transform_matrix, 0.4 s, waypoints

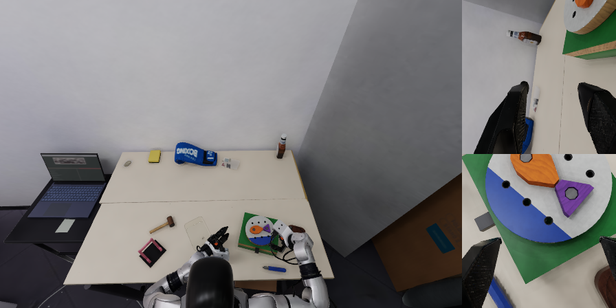R 272 -253 111, 41 45 -80, 73 -69 -2, 82. L 303 -34 117, 71 -69 -12, -27 -11 -96, 40. Camera -62 -44 1023, 69 -2 -73, -3 -100 0
right matrix: 0.554 0.726 0.408 0.272 0.571 -0.688 0.448 -0.253 0.606 -0.015 -0.795 0.111; gripper: 0.082
left matrix: -0.647 -0.273 0.712 0.303 -0.714 -0.112 -0.691 -0.034 0.268 -0.956 -0.123 0.117; gripper: 0.040

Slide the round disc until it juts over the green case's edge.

right matrix: 0.554 0.726 0.408 0.272 0.571 -0.688 0.448 -0.253 0.606 -0.015 -0.795 0.112
left matrix: -0.715 -0.028 0.699 0.301 -0.699 0.005 -0.715 -0.061 0.016 -1.000 -0.023 0.114; gripper: 0.039
